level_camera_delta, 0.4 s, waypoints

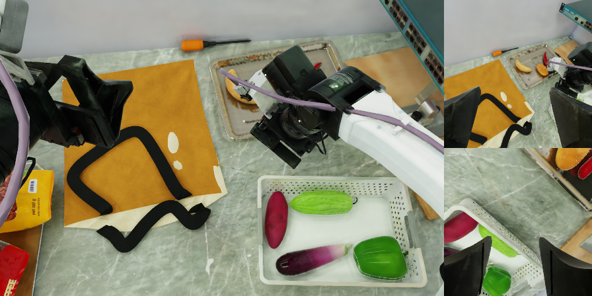R 136 653 351, -11 93 36, 64 -21 74, 61. L -156 347 272, 34 15 93, 94 -11 -33, 88. Camera 804, -1 89 46, 100 1 0

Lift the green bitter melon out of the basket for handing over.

R540486413498439498510 L500500500
